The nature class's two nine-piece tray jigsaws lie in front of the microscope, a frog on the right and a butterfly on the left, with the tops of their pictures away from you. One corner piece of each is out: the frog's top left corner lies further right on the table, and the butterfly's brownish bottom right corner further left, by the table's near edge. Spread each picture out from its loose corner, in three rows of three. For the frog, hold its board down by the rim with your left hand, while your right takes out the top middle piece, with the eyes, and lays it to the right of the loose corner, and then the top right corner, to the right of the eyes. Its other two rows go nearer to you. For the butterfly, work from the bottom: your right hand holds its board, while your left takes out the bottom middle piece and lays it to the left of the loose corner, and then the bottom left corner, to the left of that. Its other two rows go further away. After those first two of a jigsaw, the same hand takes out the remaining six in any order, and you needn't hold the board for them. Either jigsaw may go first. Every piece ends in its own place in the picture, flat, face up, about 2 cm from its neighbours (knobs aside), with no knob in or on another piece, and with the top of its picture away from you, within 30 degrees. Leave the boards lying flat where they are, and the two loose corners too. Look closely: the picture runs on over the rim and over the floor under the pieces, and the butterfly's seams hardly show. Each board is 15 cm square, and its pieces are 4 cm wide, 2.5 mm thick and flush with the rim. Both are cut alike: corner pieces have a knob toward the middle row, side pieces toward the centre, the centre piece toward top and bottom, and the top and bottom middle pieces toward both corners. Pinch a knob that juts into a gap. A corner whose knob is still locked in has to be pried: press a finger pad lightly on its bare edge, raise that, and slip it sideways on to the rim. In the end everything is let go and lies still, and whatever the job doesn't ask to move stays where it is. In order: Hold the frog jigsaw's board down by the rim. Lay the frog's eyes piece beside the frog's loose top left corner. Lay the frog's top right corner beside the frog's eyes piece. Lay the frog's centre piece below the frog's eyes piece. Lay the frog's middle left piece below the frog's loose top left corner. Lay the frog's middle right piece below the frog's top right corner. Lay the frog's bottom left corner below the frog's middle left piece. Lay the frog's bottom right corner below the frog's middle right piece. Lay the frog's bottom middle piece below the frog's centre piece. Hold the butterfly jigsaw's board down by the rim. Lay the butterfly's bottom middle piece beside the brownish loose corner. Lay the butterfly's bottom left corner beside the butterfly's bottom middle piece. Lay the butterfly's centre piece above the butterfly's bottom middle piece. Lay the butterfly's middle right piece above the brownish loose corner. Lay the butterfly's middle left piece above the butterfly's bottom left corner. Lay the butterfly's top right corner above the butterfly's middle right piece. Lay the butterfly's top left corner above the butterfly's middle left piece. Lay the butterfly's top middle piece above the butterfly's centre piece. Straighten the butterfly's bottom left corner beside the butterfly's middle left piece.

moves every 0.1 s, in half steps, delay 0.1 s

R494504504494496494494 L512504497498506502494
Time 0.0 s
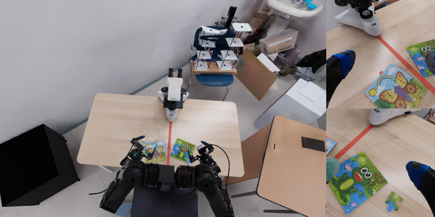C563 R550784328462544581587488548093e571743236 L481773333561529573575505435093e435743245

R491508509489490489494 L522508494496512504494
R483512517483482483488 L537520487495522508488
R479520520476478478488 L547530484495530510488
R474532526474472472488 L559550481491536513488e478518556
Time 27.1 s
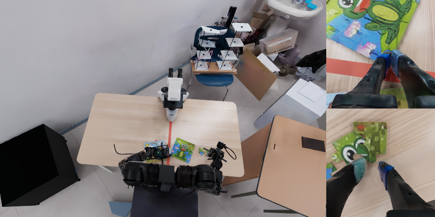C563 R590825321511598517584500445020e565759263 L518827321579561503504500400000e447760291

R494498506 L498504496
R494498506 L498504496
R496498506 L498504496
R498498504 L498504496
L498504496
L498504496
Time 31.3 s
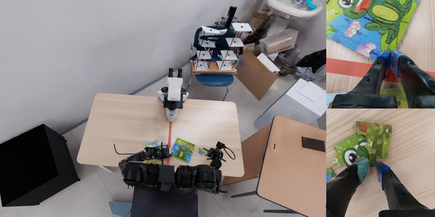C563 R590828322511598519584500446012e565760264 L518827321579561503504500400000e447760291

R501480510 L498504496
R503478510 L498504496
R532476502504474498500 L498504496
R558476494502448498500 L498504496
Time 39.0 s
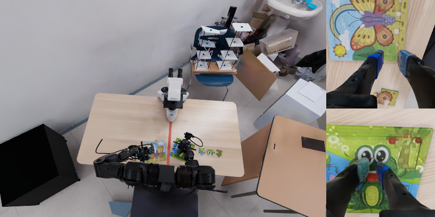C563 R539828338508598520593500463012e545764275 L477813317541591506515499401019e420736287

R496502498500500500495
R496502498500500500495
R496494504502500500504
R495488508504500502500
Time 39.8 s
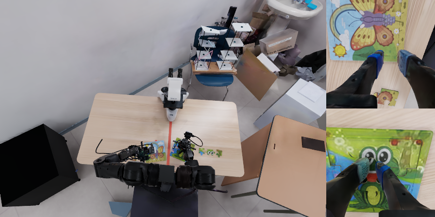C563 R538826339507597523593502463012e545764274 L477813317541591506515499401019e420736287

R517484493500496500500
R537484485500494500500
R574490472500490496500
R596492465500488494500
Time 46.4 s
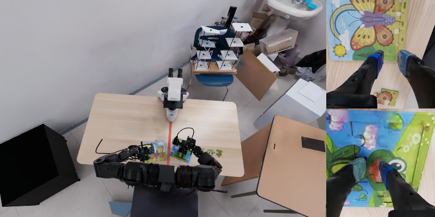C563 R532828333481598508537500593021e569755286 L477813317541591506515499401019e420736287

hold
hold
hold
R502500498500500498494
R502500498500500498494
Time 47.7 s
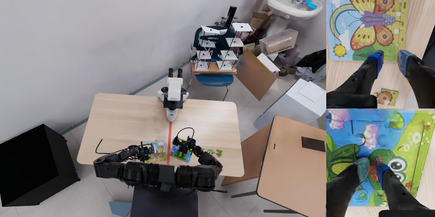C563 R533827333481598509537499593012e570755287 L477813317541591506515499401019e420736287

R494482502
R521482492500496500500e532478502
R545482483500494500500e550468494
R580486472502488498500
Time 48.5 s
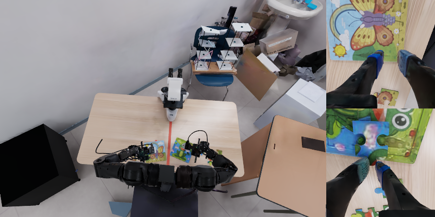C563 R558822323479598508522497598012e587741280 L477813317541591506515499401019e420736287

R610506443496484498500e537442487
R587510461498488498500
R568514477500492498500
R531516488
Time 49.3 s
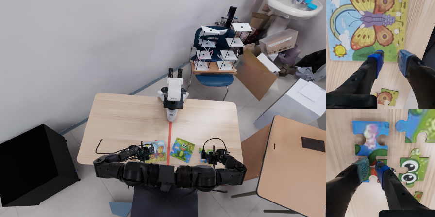C563 R580826312482598503512499599012e593733277 L477813317541591506515499401019e420736287

R476504506
R478504506
R478504506
R478504506
R484502505
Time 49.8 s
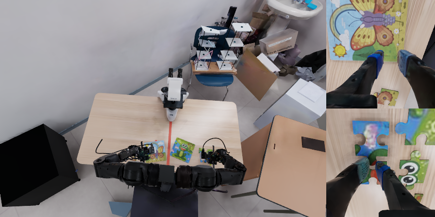C563 R579827312481598503512499599012e593734277 L477813317541591506515499401019e420736287

R492500503
R496500502
hold
hold
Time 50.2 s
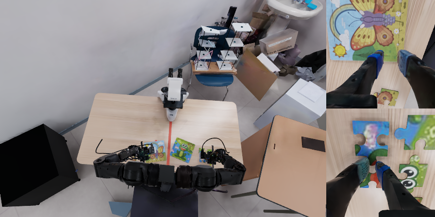C563 R578827313480598503512499599012e592734277 L477813317541591506515499401019e420736287

hold
hold
R498504500
R496508500
R496506500500500500514
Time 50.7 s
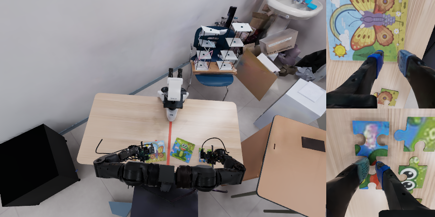C563 R577827313480598503512499599012e592734277 L477813317541591506515499401019e420736287

R500502498500500500509
R502488498
R502476496
R490470505498506498500
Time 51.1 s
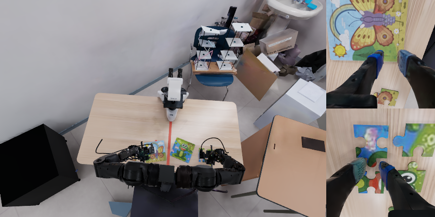C563 R575827313478598504511499599021e592735277 L477813317541591506515499401019e420736287

R487472511498510494500
R452478526500514496500
R432484535500518498500
R401490546502518502500
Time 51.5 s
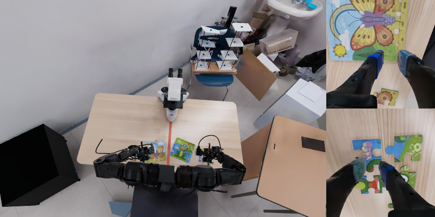C563 R569823317482598504520500598021e592735278 L477813317541591506515499401019e420736287

R390494551502520502500
R395498548502520502500e459540541
R407502545502518502500e457536543
R432512533500514500500
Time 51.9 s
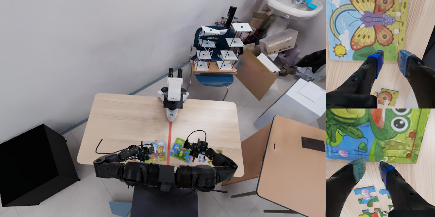C563 R548822327481598508535499594021e585743284 L477813317541591506515499401019e420736287

R450520522498512500500
R481522508498506498500
R496518500
R506514498
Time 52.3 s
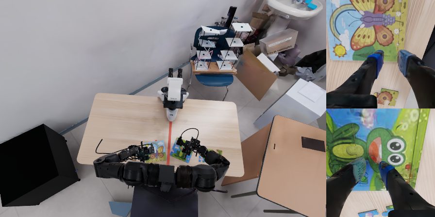C563 R539825331481598509540499591021e578748288 L477813317541591506515499401019e420736287

R502510498
R500506496
R502504496
R502502496
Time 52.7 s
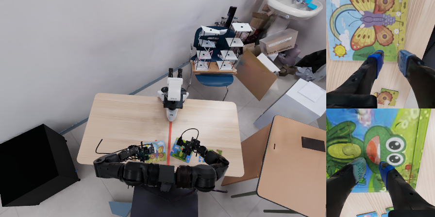C563 R539826331482598509541499591021e578749289 L477813317541591506515499401019e420736287

R502502496
R500502496
R502502496
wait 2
R500506496
R500508494500502498500
R498510496
R496510496
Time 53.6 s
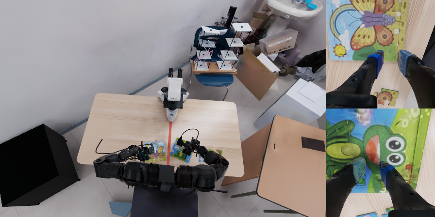C563 R539827331482598510541499591021e577749289 L477813317541591506515499401019e420736287

R498506496
R498502496
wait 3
R500502498
R500504498
R498504498500500502494
R500504498500500502494
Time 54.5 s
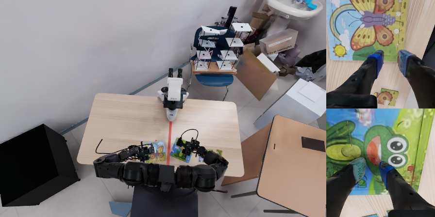C563 R539828331482598510541499591020e577749289 L477813317541591506515499401019e420736287

R502504498500500500489
R504504498498502498491
R506504500498502498493
R506502500500502498495
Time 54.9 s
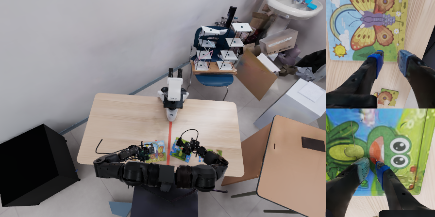C563 R538828330481598510541499591012e577749289 L477813317541591506515499401019e420736287

R506502500500500498495
R500496500500500498504
R494490500500498500500
R494486500
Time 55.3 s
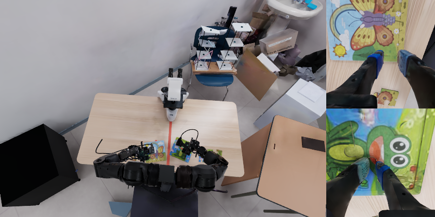C563 R538828330481598509541499591012e577749288 L477813317541591506515499401019e420736287

R498482502
R526480496502496500500
R553478490502494498500
R595484479500492496500
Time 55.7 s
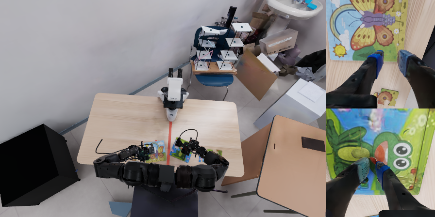C563 R538825329479597509538500592012e579748287 L477813317541591506515499401019e420736287

R610488471500488496500
R634492466500486494500
R641492459500484496500
R651496454500484494500
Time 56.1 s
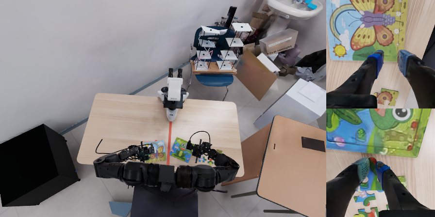C563 R557823324477597508528499596012e588740282 L477813317541591506515499401019e420736287

R653498452497484492500
R639500457497488492500
R629502462498490494500
R602504472500492494500
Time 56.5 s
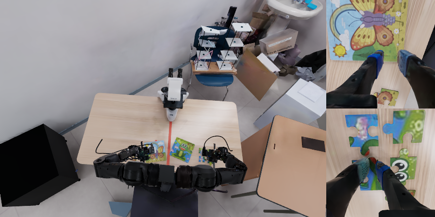C563 R582824314477597504515499599012e593732278 L477813317541591506515499401019e420736287

R587506483499496492500
R550506494
R522510504
R493508511
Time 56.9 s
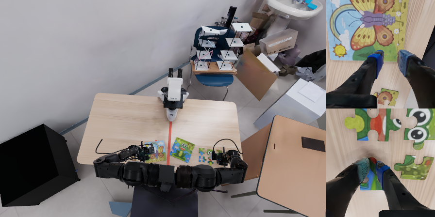C563 R596826310482598502511500599012e593732278 L477813317541591506515499401019e420736287

R495504508e496512494
R503500508e497508492
R496498506
R496498502
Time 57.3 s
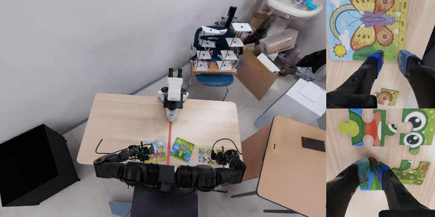C563 R595827311481598503511499599012e592734278 L477813317541591506515499401019e420736287

R498498504
hold
R498498504
R498498502
R494498500
R490498499
R490500495
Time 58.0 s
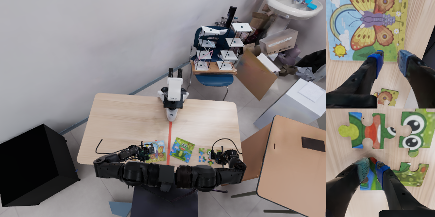C563 R593827312480598504511499599012e592734278 L477813317541591506515499401019e420736287

R497498492
R508498495
R514496495
R514496497
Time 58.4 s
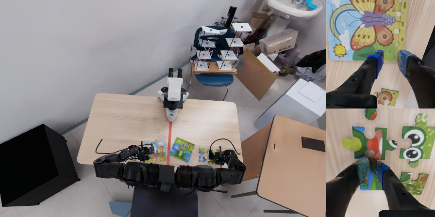C563 R591828311479598503510499599012e592734278 L477813317541591506515499401019e420736287

R516496497
R516496495
R514496497
R510498497
R504498498
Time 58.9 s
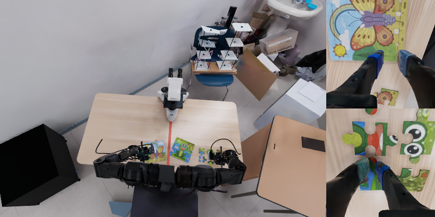C563 R592827311480598503511499599012e592734277 L477813317541591506515499401019e420736287

R504498500
hold
hold
hold
